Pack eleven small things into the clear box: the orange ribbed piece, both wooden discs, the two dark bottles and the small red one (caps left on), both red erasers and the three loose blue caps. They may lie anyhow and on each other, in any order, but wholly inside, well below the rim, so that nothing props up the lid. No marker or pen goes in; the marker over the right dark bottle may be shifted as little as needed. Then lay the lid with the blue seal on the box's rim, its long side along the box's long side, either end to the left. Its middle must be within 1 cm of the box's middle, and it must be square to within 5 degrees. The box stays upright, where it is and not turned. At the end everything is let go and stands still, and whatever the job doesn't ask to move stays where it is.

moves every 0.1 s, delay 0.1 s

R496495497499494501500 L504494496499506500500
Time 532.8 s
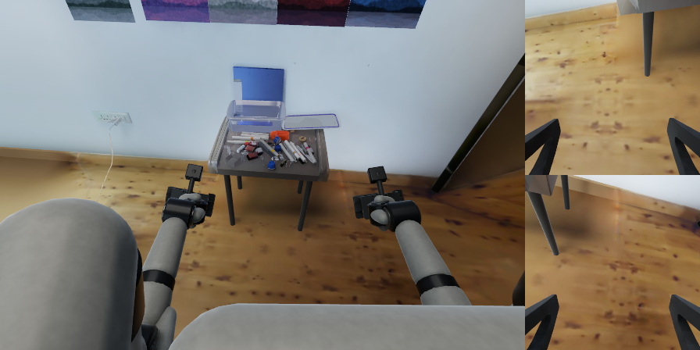C544 R594660382516568572597477500089e583603265 L453661386491568573598521493089e455603268

R493489495499489501500 L505488492498511500500
R485479487496477502500 L512476483494522500500
R477475479493468503500 L517470474491531499500
R477467473492461502500 L520461468490539501500
R475463472491457501500 L519458464489542503500
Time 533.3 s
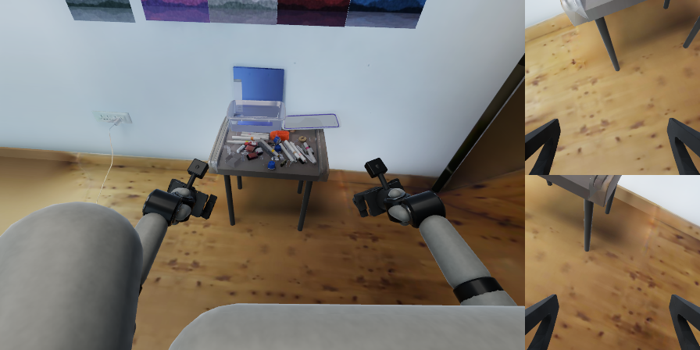C544 R582645374476574563585485551089e600593262 L463647374529576558581513443089e438592265

R473460472491455499500 L522454465489543505500
R473454475492454498500 L521451468490543506500
R475454479493457497500 L521453470491541506500
R477459480494461497500 L518456472493538507500
R482467484495469497500 L514464478495531507500
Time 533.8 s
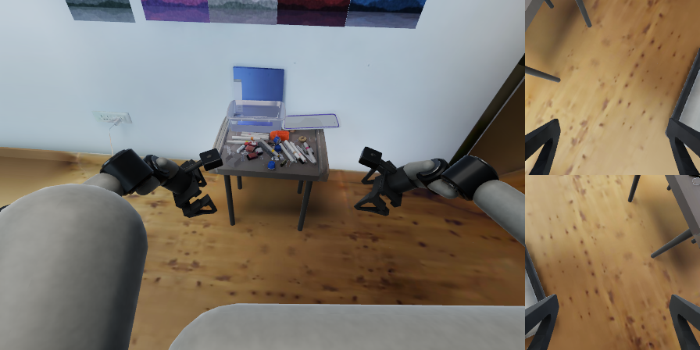C544 R567627361445581521530496595089e616574265 L475627358550585515526502404089e420571268

R486472488496475497500 L511470484497524506500
R491481493498483498500 L507479490498516504500
R494487496499488499500 L506486493499511503500
R498495498499494499500 L502493497500506502500
R500499500 L501497499
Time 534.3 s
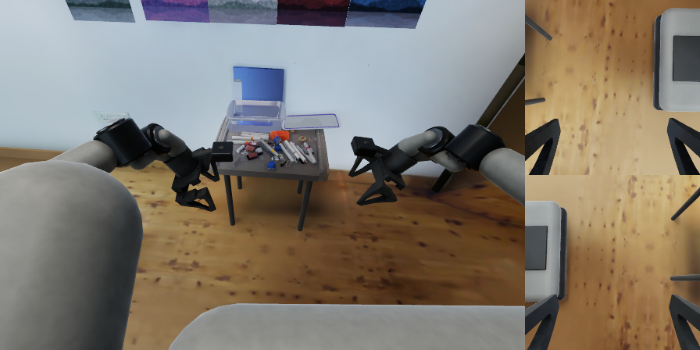C544 R562618357444583502503500600089e618566270 L479617352547588498499498400089e417561272

L499499500
hold
hold
B505499500
B510499500
B515498501
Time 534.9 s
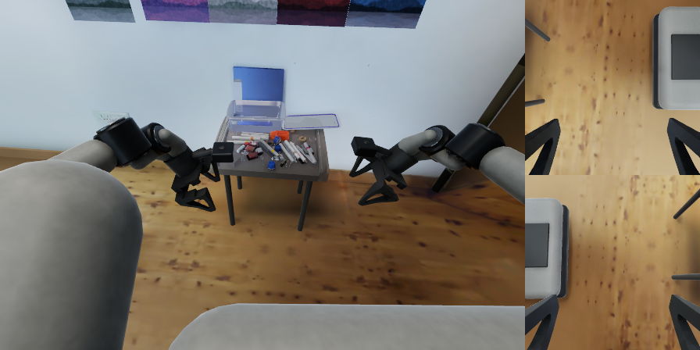C544 R563618358445583501503500600089e618565272 L479617353547589498499499400089e417560273

B518498500
B519497500
B519497500
B519497500
B519497500
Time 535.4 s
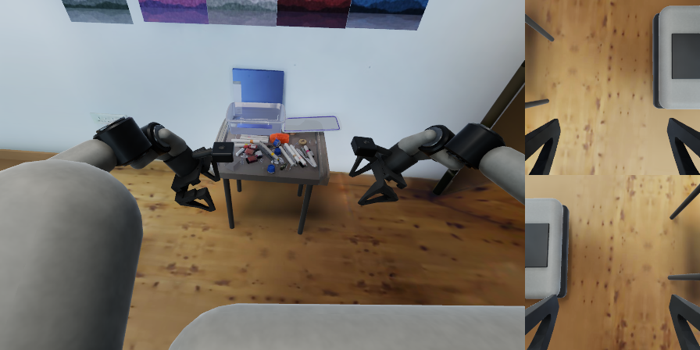C544 R558617356445583501502500600089e613564269 L474615351546589499499499400089e413559271

B518497500
B518497500
B518497500
B519497500
B519497500
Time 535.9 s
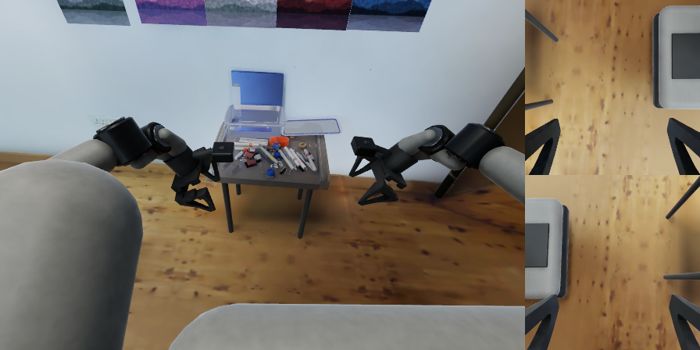C544 R557617360445583500500500600089e614564275 L473615354546589499501499400089e413558273

B519497500
B519497500
B519497500
B519497500
B519497500
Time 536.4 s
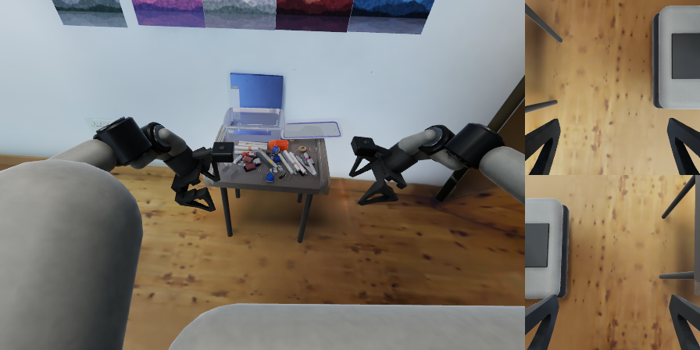C546 R551619355445583500500500600089e608566270 L467617348546589499501499400089e407560267

B519497500
B519497500
B519497500
B518497500
B518497500
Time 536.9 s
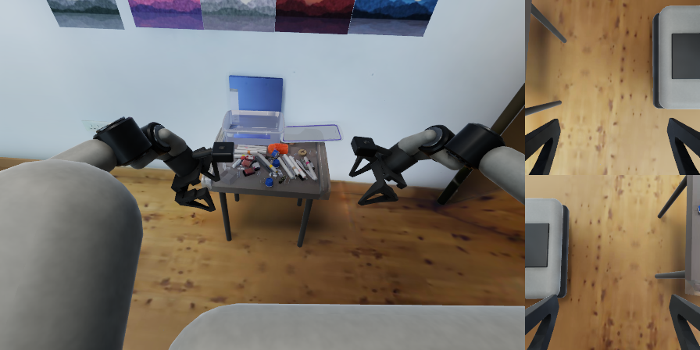C546 R558619356445583500501500600089e615566270 L475617349546589499500499400089e414561268

B518497500
B519497500
B519497500
B519497500
B519497500
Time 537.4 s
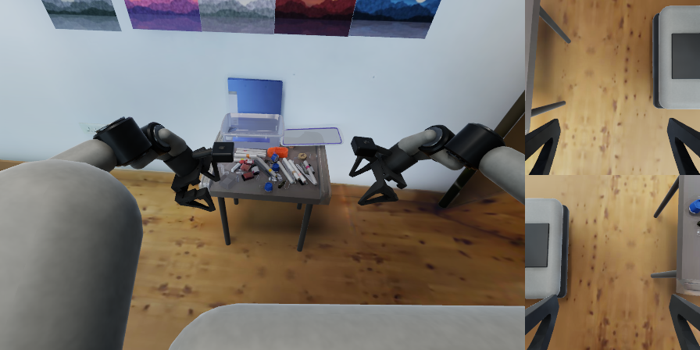C545 R562620360445583501502500600089e617567273 L478618355546589499499499400089e416561275

B519497500
B519497500
B519497500
B519498500
B519498500
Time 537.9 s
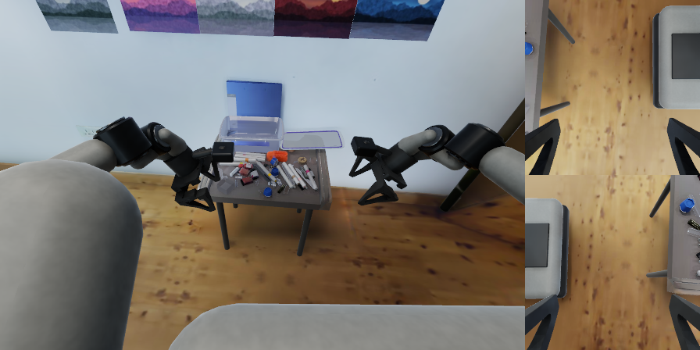C545 R559617358445583501501500600089e615564272 L476615352546589499500499400089e415558271

B518497500
B518497500
B518497500
B519497500
B519497500
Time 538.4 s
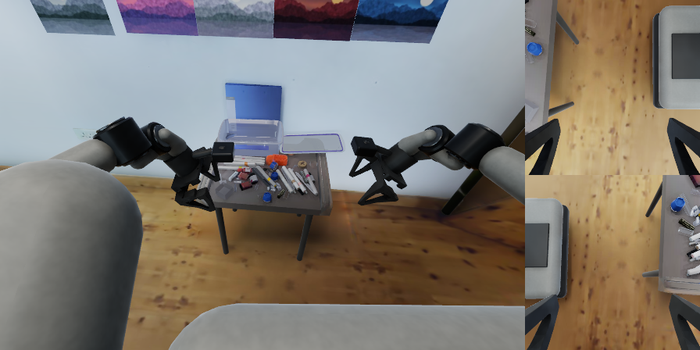C545 R557616359445583500501500600089e614563273 L473615353546589499500499400089e413558271

B519497500
B519497500
B519497500
B519497500
B519497500
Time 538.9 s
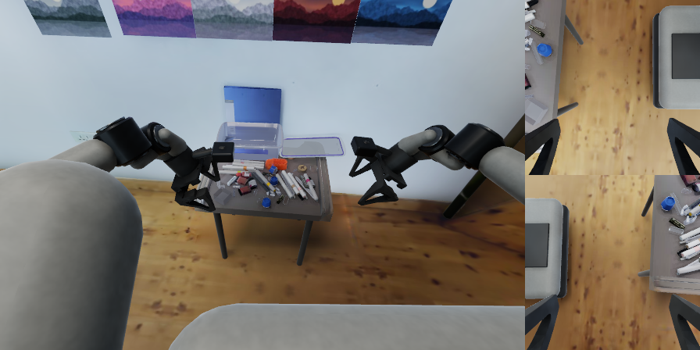C545 R557619357445583500500500600089e614566272 L473617351546589499501499400089e413561270

B519497500
B519497500
B518497500
B518497500
B518497500
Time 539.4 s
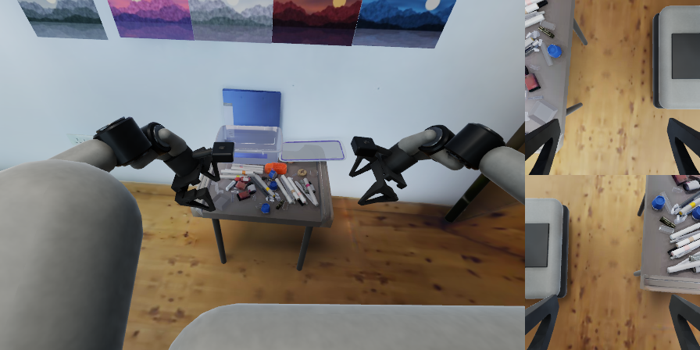C546 R559617357445583500499500600089e617565272 L476616349546589500502499400089e417559267

B519497500
B519497500
B519497500
B519497500
B519497500
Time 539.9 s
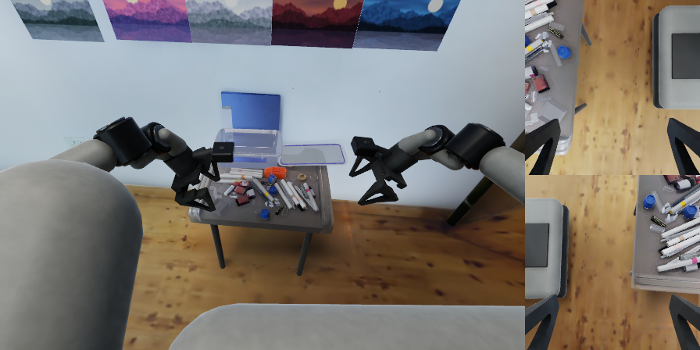C546 R562619353445583500500500600089e618567267 L478618346546589499501499400089e418561265

B519497500
B519497500
B519497500
B519497500
B518497500
